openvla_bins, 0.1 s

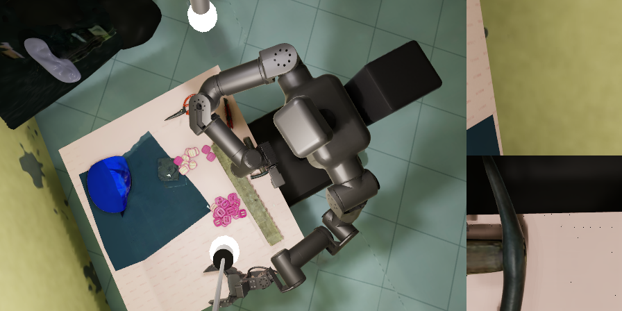R 115 35 1473, -1 13 99, -89 45 -6, 27. L -116 495 1259, -96 20 21, -18 -98 12, 108. Camera 1512, 0 -13 -99

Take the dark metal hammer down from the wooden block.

128 128 132 128 129 128 0 128 128 128 128 128 128 255
